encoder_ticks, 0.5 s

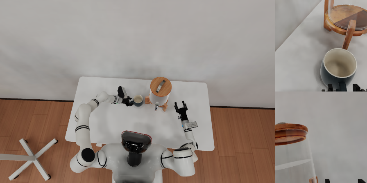R joints 11 115 -21 -7 106 88 -143, 409 -339 159, 97 21 11, 23 -95 -19, 59. L joints -66 -92 171 40 21 36 -95, 457 46 83, 21 -58 -79, -94 -34 0, 46. Camera -20 -36 1354, 41 2 -91, 0 -100 -2
2173,3359,1814,1974,3257,3046,425,59,1296,1005,3989,2498,2285,2462,968,46

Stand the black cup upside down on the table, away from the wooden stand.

2173,3359,1814,1974,3257,3046,425,59,1319,964,3902,2450,2398,2489,937,44
